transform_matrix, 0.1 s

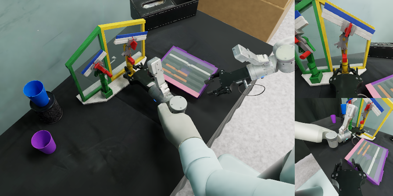R 352 -112 92, 62 60 -51, 69 -72 -1, 40. L 645 -8 69, 98 -18 -7, -18 -98 0, 22. Camera 213 419 840, 33 -40 -86, -78 -63 0
right matrix: 0.376 0.691 0.617 0.352 0.342 -0.722 0.601 -0.112 0.861 -0.015 -0.508 0.092; gripper: 0.040
left matrix: 0.065 -0.177 0.982 0.645 -0.016 -0.984 -0.177 -0.008 0.998 -0.004 -0.067 0.069; gripper: 0.022

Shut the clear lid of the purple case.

right matrix: 0.375 0.690 0.619 0.353 0.340 -0.724 0.601 -0.112 0.863 -0.015 -0.506 0.093
left matrix: 0.065 -0.176 0.982 0.645 -0.015 -0.984 -0.176 -0.007 0.998 -0.003 -0.067 0.068; gripper: 0.040
